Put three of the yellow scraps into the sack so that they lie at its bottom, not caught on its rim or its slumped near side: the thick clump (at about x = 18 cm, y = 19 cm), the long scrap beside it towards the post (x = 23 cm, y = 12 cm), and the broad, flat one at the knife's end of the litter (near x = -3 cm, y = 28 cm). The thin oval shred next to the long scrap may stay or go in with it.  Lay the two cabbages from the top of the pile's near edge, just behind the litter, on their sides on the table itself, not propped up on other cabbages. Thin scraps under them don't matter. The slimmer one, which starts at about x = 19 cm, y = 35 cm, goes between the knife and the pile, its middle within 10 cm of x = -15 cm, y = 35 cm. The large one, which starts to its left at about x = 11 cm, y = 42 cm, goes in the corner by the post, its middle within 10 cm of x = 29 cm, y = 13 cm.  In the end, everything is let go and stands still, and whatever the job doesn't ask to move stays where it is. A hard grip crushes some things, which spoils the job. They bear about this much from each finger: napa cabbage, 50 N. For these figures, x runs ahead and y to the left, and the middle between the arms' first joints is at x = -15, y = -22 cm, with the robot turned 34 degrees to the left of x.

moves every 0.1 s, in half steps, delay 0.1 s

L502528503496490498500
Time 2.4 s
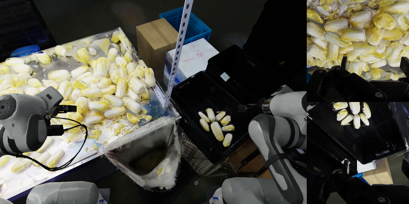C557 R612688362499587549400501496087e601644211 L402684358499587549400501497087e417644208

L504556507492482495500
L510598515487470494500
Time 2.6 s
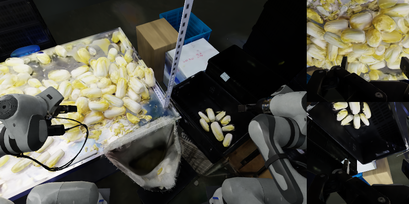C557 R612688362499587549400501496087e601644211 L402690358498589546400503491087e418642209

L512616519485462491500
L513630518482460490500
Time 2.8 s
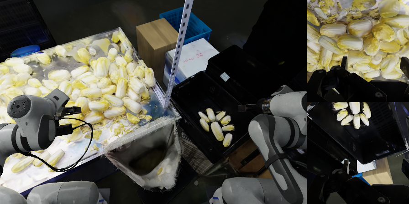C557 R612688362499587549400501496087e601644211 L403702359495592540403505476087e421637215

L513628520482460490500
L513628520482458490500
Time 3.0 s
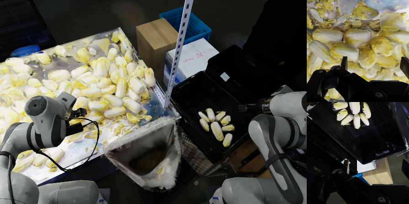C557 R612688362499587549400501496087e601644211 L404715361494594533408507462087e423630224

L514630522482458490500
L513630520482460490500
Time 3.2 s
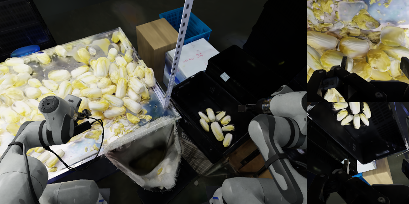C557 R612688362499587549400501496087e601644211 L406729363493597525415507447087e424623237

L513628520482460490500
L514626522482458490500
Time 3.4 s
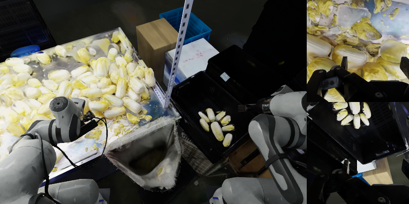C557 R612688362499587549400501496087e601644211 L407743364494598517425507435087e423618253

L514628522481458488500
L513620520484464489500
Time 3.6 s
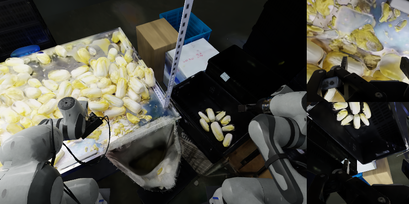C557 R612688362499587549400501496087e601644211 L409756365496599509436504423087e421616271

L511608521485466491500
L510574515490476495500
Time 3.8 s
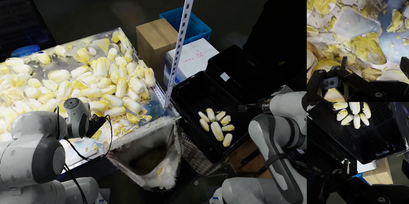C557 R612688362499587549400501496087e601644211 L410768367499600503447502415087e417618286

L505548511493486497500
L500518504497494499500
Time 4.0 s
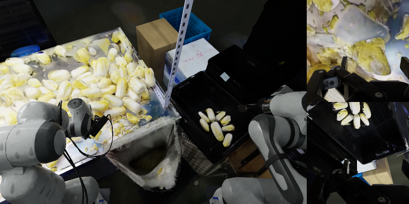C557 R612688362499587549400501496087e601644211 L411773368500600500452500413087e415620294

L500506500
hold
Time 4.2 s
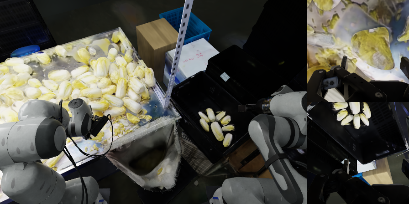C557 R612688362499587549400501496087e601644211 L410774368500600500452500412087e414620295

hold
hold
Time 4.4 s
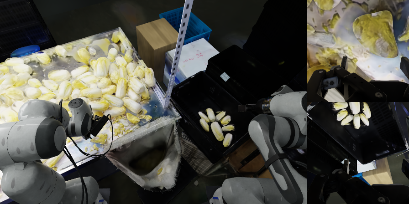C557 R612688362499587549400501496087e601644211 L410774368500600500452500412087e414620295

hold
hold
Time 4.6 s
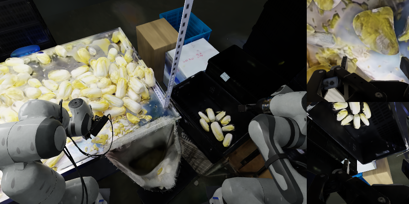C557 R612688362499587549400501496087e601644211 L411774368500600500452500412087e414620295

L514502492500486500500
L527506483500472500500
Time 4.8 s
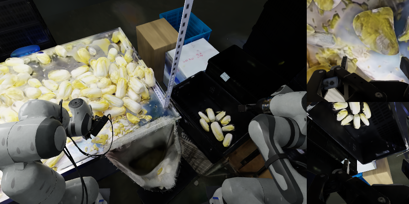C557 R612688362499587549400501496087e601644211 L411774368500600499456499410087e415620295

L542512473500462500500
L545514470502456499500
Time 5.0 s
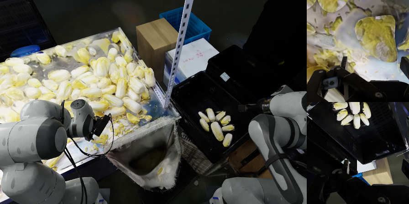C557 R612688362499587549400501496087e601644211 L415776365500600499469499405087e416620295

L529526479502472499500
L515536490503490501500
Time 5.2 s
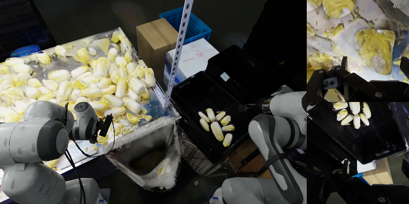C557 R612688362499587549400501496087e601644211 L419777362500600500480500402087e416621296

L502538499
L499532503
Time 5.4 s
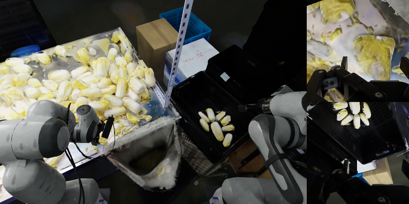C557 R612688362499587549400501496087e601644211 L419782362500600500481500402087e416622300

L499512503
L499504503
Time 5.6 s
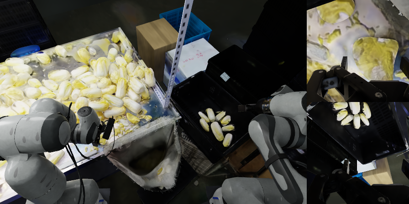C557 R612688362499587549400501496087e601644211 L419783362500600500481500402087e415623302

hold
hold
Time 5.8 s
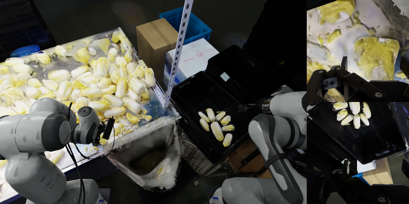C557 R612688362499587549400501496087e601644211 L419783362500600500481500402087e415623302

L500500500500500500460
L500500500500500500460
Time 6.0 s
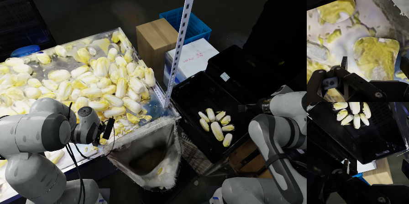C557 R612688362499587549400500496087e601644211 L419783362500600500481500402086e415623302

L500500500500500500460
L500500500500500500460
